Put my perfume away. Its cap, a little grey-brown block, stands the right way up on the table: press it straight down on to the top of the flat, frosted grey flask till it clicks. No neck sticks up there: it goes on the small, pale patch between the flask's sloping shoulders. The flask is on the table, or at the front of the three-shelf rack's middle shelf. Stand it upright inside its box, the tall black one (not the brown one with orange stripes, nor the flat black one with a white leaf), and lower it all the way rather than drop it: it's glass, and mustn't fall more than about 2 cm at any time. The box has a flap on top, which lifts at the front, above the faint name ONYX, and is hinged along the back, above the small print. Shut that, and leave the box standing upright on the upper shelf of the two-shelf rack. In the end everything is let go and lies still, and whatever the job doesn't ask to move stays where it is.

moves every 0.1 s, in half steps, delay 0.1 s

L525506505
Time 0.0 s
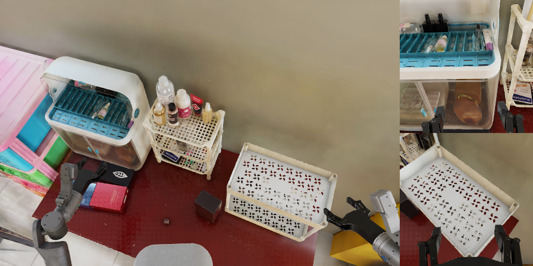C560 R593707310466557575592502540073e598715198 L401743362521527594598500478072e398761230

L551514511500504500500
L593522519501508498500
L614528527503508499500
L632530528501512498500
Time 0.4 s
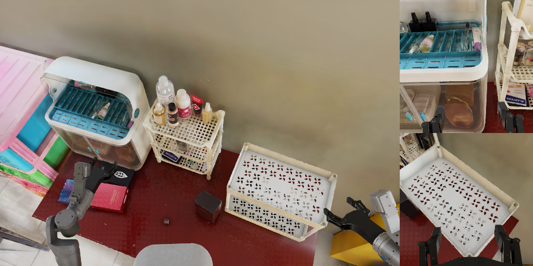C560 R593707310466557575592502540073e598715198 L412747365523527594597501476072e401763231

L634530529501512498500
L631530529504510498500
L632534528502510497500
L631534525501510498500
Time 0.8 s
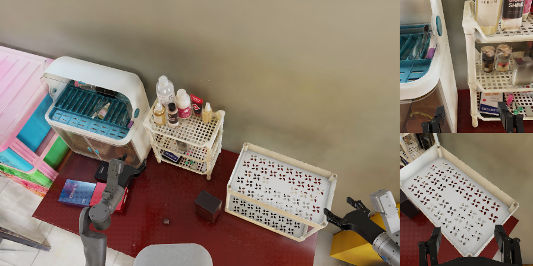C560 R593707310466557575592502540073e598715198 L438754371529525592595501470072e409767236

L630532527501510498500
L627530527501510498500
L621530526501510498500
L591522518501508498500
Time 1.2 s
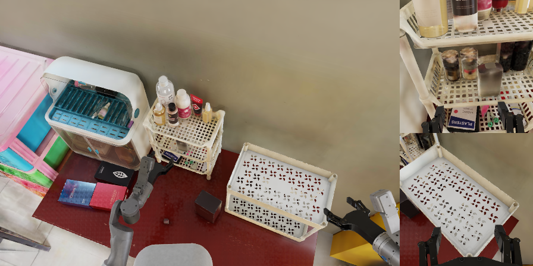C560 R593707310466557575592502540073e598715198 L463761376534524591594500465072e418770243

L562514513
L530506508
L512500503e495498509
Le490498506
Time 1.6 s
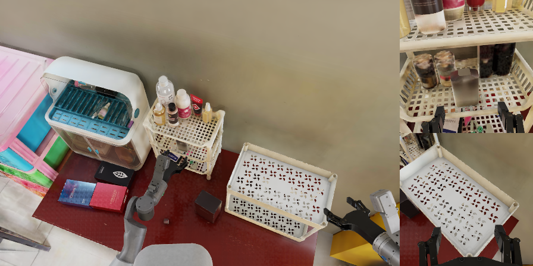C560 R593707310466557575592502540073e598715198 L474764378537524590593500462072e423770247

hold
hold
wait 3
L505504519500498500500
L509508537500494500500
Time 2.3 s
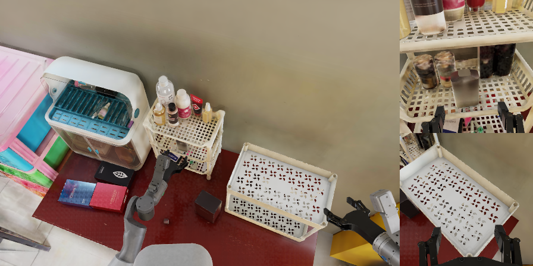C560 R593707310466557575592502540073e598715198 L474764379536524590593500462072e422770248

L512510546500494500500
L515510546500496500500
L514510543e500492544
L515508539e492490542
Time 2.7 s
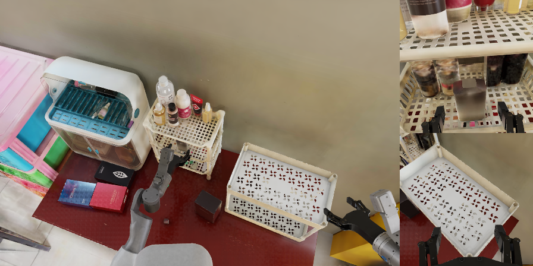C560 R593707310466557575592502540073e598715198 L476766388533524591594500466072e426770255

L511508534
L513508530
L509504517500500500460
L504500505500500500460
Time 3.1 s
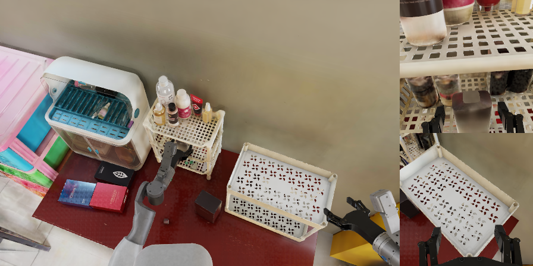C560 R593707310466557575592502540073e598715198 L478768394533524591594500466067e426768261

L502500501500500500460
L502500501500500500460
L502500501500500500460
L501500498500500500460
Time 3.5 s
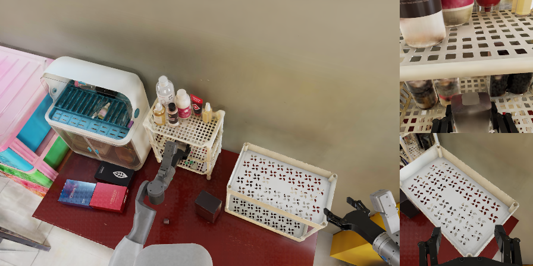C560 R593707310466557575592502540073e598715198 L478768394533524591594500466047e426768262

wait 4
L500484500
L500466500
L491464479
L483474458
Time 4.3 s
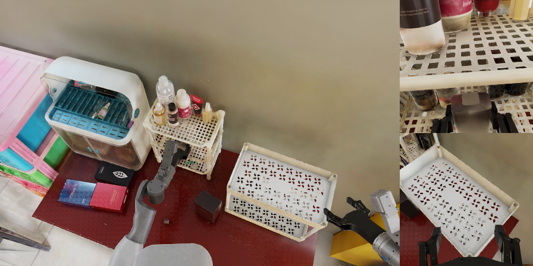C560 R593707310466557575592502540073e598715198 L479764393533524591594500466047e425768261

L474494434e458508448
L470500425e452506435
L474514421
L476524422
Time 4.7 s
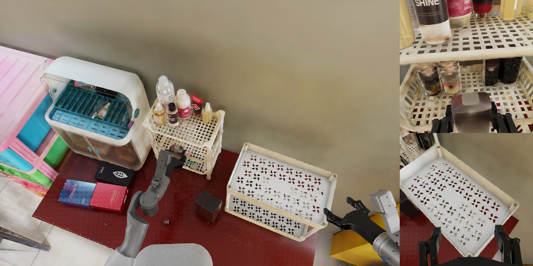C560 R593707310466557575592502540073e598715198 L474762380533524591594500466047e419769251

L476546426
L478562430
L482580432
L486586432
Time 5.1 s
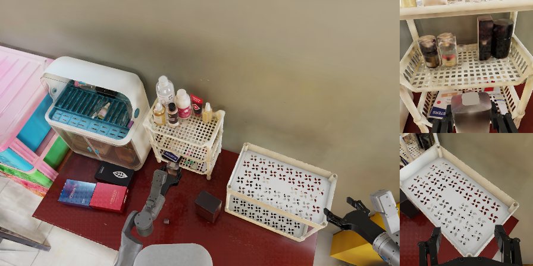C560 R593707310466557575592502540073e598715198 L470771366533523592594500466047e413768235

L488590433
L486592432
L487590442
L491590451
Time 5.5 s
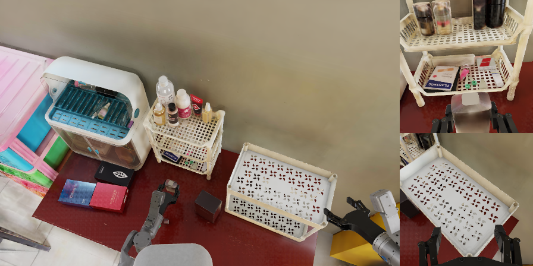C560 R593707310466557575592502540073e598715198 L467787353533523592594500466047e409764222

L494586471
L497584485
L499562495
L500542500
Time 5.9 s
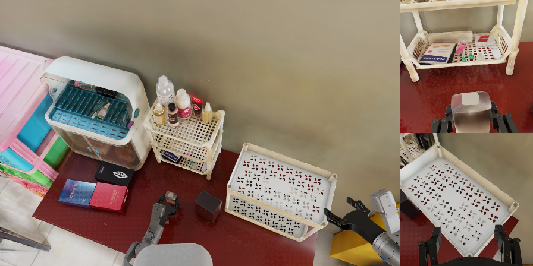C560 R593707310466557575592502540073e598715198 L466804348533524591594500466047e409763218

L501526503
L502522501e515506502
L502518501
L496518502
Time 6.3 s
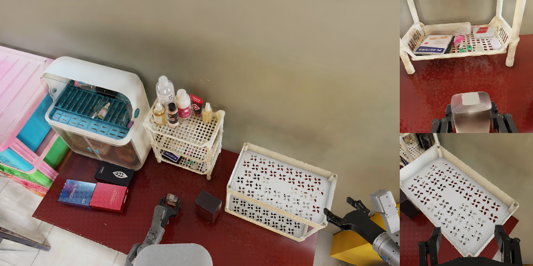C560 R593707310466557575592502540073e598715198 L467810348533524591594500466047e411764219

L496510502
L498502503
hold
hold
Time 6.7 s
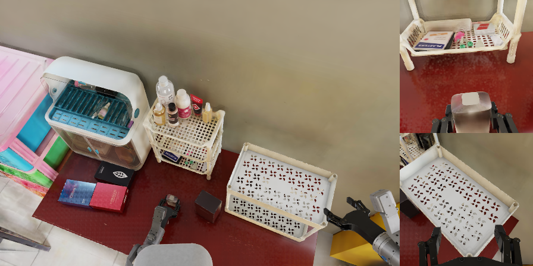C560 R593707310466557575592502540073e598715198 L466812348533524591594500466047e412765220

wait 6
L502498501500498500527
L502498501500498500527
L500500500500500500523
L499502497500500500507
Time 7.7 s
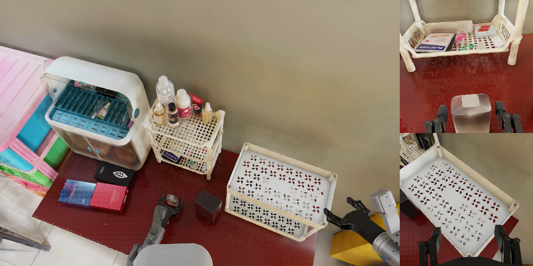C560 R593707310466557575592502540073e598715198 L466811348532524592594500467068e412765220

hold
L499504497
L499504497
L499504497
L499504497
L499504497
L499504497
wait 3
R486514485505496503500 L499476495
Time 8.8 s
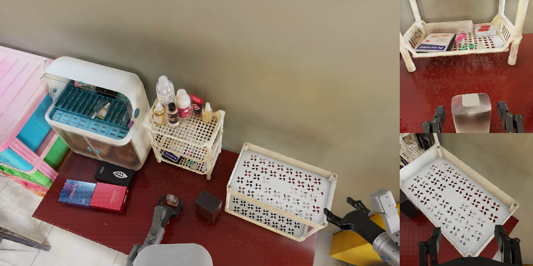C560 R593707310466557575592502540073e597716197 L466811348532523592594500467072e412764219

R470528469510492503500 L497450489
R447550448517488507500 L496422486499506502500
R431566439522484510500e377532417 L497412485498512503500
R427582451522480515500e381516427 L505422491498530511500
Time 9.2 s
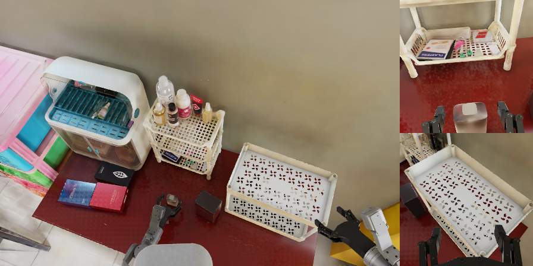C560 R585714303459549577588499547073e586722190 L466801345535526590593501464072e407762217

R430596464514478515500 L512442495496548519500
R426602480515474518500 L511450504496556523500
R425600489517474519500e464504486 L514452508495560525500
R425600498515474518500e494492494 L516454509495562525500
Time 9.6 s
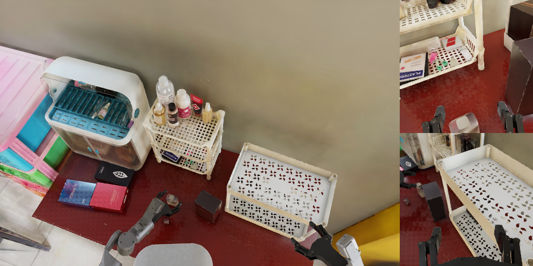C560 R571733297442533574578499562073e569727182 L469792343560537571574508433072e392756226

R427608499510474515500 L515456513498560524500
R422604508506474513500 L519462511497560526500
R418594515507474511500e547516530 L522464510495562525500
R416590518507474508500e563510539 L527464513495562525500
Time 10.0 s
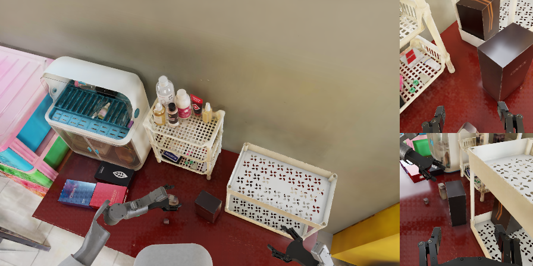C560 R556754297427522564566500575073e570730184 L474785342578552536534513407072e382750249

R415596515501474505500 L529468517497560526500
R413590523501476505500 L543472513496562523500
R410584529501476505500e551544571 L549476512496562523500
R410582531502476504500e551542580 L554482510495560525500
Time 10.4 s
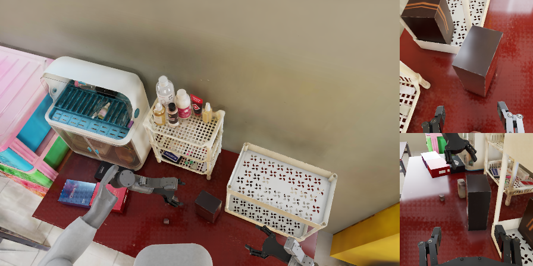C560 R538773301416518551552500586073e579736194 L481781342575566496487509401072e388742277

R409588526500474500500 L558484511495560525500e564368650
R411580530500476500500 L542488511498546520500
R417574533502478501500 L519496515502534520500e552382581
R438554527501486503500 L507498508500516512500
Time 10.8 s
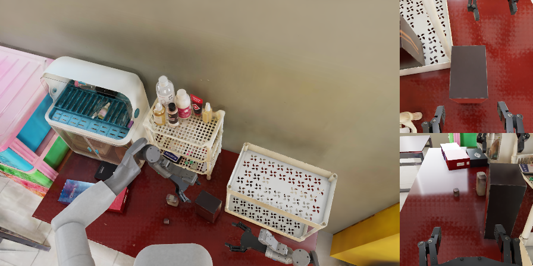C560 R520791306408518535536500593073e584746210 L491778342559574468451501413072e399725301

R456536521501490503500e502524552 L497500510503504506500
R478516510e511506529
R495504504 Le500484504
Le500484504
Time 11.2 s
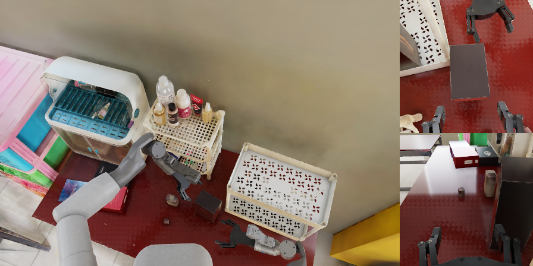C560 R513797309406517530530500595073e584752219 L492779343555576466447500415072e403718305

hold
hold
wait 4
L508516493
L516530488
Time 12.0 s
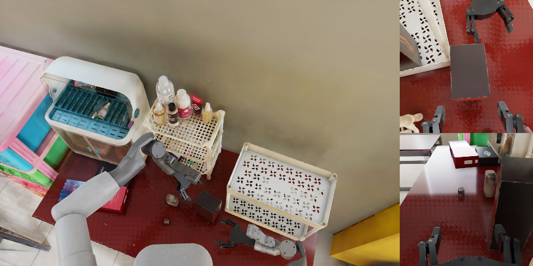C560 R513797310406517530530500595073e584752219 L492779343555577467447500415072e403716306

L521540480
L524538479e516494509
L523536481e517488510
L518534485
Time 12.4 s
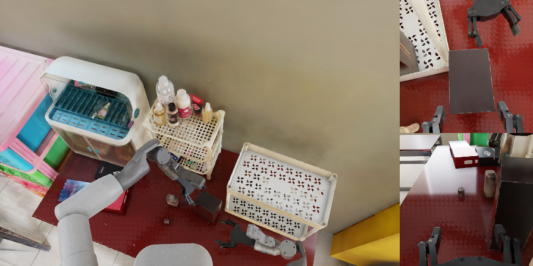C560 R513797310406517530530500595073e584752219 L496786340555576466448501415072e404717306

L520530486
L520530486
L512520491499502502460
L503508495499502502460e509492505
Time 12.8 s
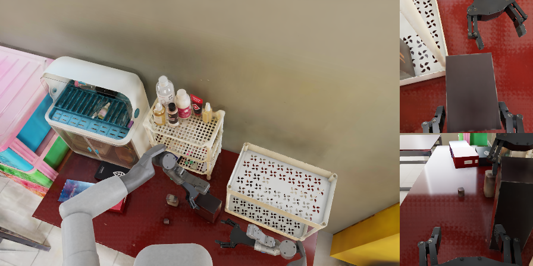C560 R513797310406517530530500595073e584752219 L500791338555577466447500415067e407718307

L501502498500500500460e502490504
L501504498500500500460
L501502498500500500460
L500502500
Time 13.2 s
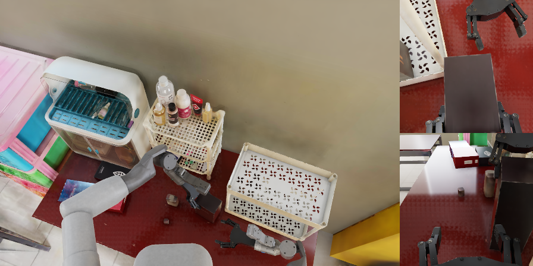C560 R513797310406517530530500595073e584752219 L500791338555577466447500415063e406717307

L500502500
L501502498
L501502498
L500502500
L500502500
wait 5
L497488489
L493472480500496500490
L485474454500486500490
L481480433501476498490
L475488416499474497490
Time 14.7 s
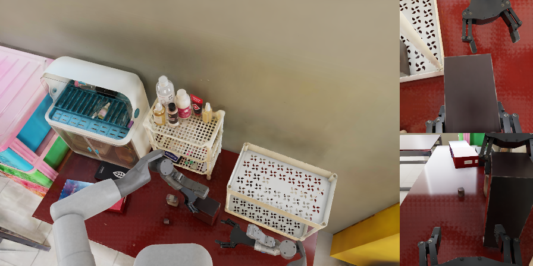C560 R513797310406517530530500595073e584752219 L497789332556578471454500411063e399715304

L477490413498476496490
L484496435499484497490
L490504457499490497490
L498510480
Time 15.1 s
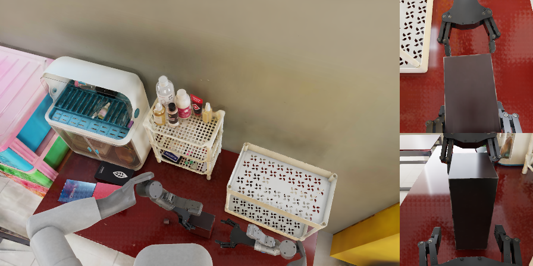C560 R513797310406517530530500595073e584752219 L493789318561577480469500405063e385716294

L500514488
L503508495
hold
hold
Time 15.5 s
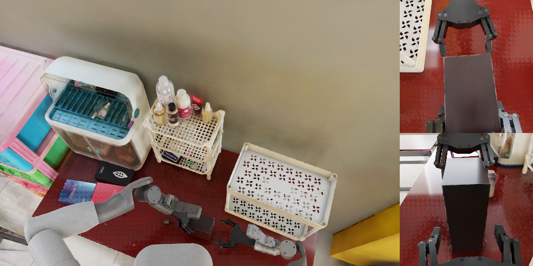C560 R513797310406517530530500595073e584752219 L493791316562576481470500405063e384718293

hold
L501502498500500500514
L501502498500500500511
L501502498500500500509
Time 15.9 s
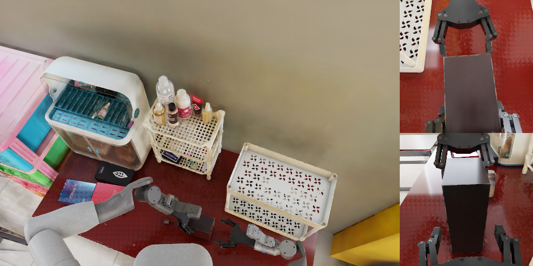C560 R513797310406517530530500595073e584752219 L493791316562576481470500405066e384718293

L500498500
Re516490505
Re519490507
R486502501 L498492499497500489500
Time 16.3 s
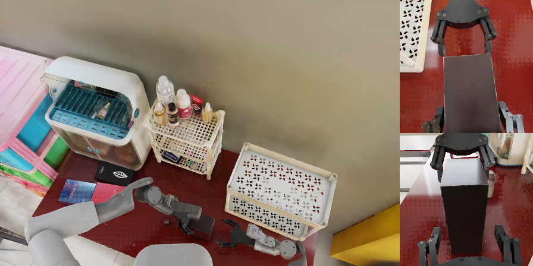C560 R513797310406517530530500595073e585751219 L493792316562576481470500405072e384718292

R472500505 L497486501493500480500
R461496508 L493484505490500473500
R457496510 L493482505490500469500
R458496513 L490482506488498468500
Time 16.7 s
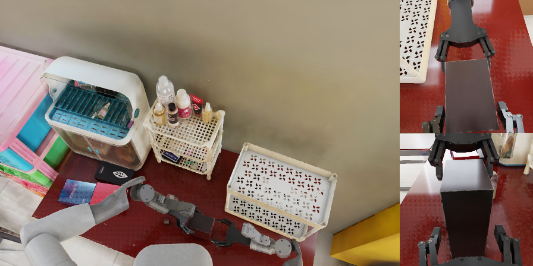C560 R508798311406518530530500595073e584752221 L493788316573564476469501405072e381720289

R458494513 L491482504487498467500
R461494512 L492486507490498473500
R463496511 L493492505493498480500
R478496506502500501460 L496496502497498489500
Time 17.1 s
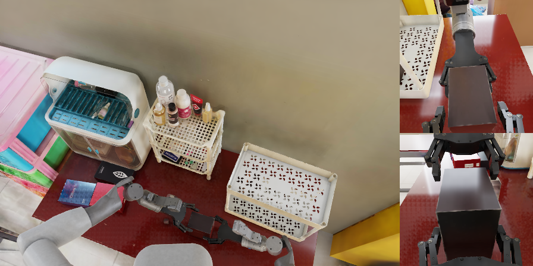C560 R500798313406518530530500595073e581755223 L492784316585545473469500405072e379723285

R492496502500500500460
R497498501500500500460
R498498499500500500460 L499498502
R498498499500500500460 L499498502
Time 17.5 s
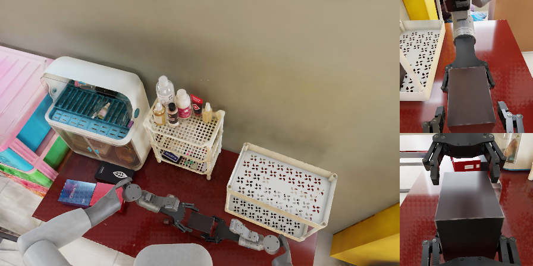C560 R499798314406518530530500595063e580756223 L491784316586543473470500405072e379724284

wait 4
L500498500500500500495
L500500500500500500495
L500500500500500500495
L499500502500500500495
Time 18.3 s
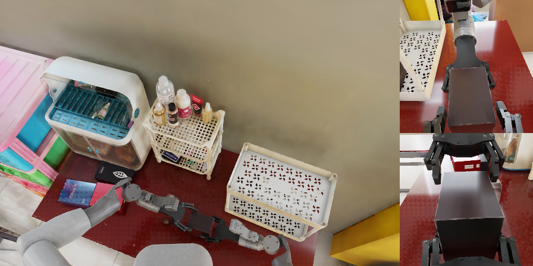C560 R499798314406518530530500595063e580755223 L491784317586542473470500405068e379724284

L499500502500500500495
L500500500500500500495
L500500500500500500495
L500500500500500500495
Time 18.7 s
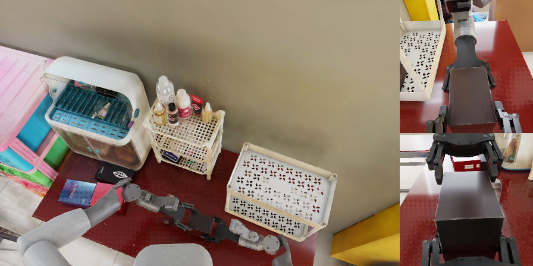C560 R499798314406518530530500595063e580755223 L491784317586542473470500405063e379724284

L500500500500500500495
L500500500500500500508
L501498503492500502500
L501496503484500504500
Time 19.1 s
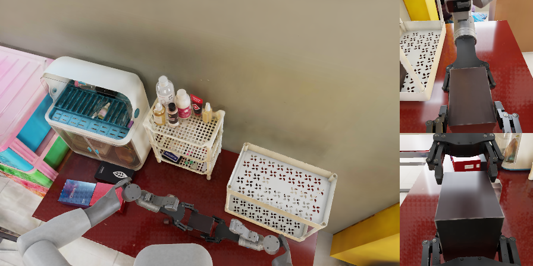C560 R499798314406518530530500595063e580755223 L491784317586542472470499405063e379724285

L501494505480500507500
L501494505480500507500
L501494505479500509500
L501494505477502508500
